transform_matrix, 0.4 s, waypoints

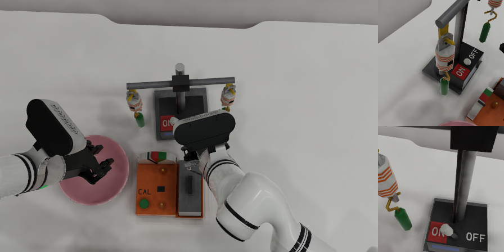R 377 -23 126, 54 19 -82, 33 -95 0, 0. L 321 159 185, 35 -40 -85, -75 -66 0, 27. Camera 103 -10 1057, 31 1 -95, 3 -100 0
right matrix: 0.777 0.327 0.538 0.377 0.269 -0.945 0.186 -0.023 0.570 0.000 -0.822 0.126; gripper: 0.000
left matrix: 0.556 -0.754 0.350 0.321 -0.639 -0.657 -0.401 0.159 0.532 0.000 -0.847 0.185; gripper: 0.027

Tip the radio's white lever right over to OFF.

right matrix: 0.747 0.246 0.617 0.375 0.190 -0.969 0.157 0.015 0.637 0.000 -0.771 0.111
left gripper: 0.026
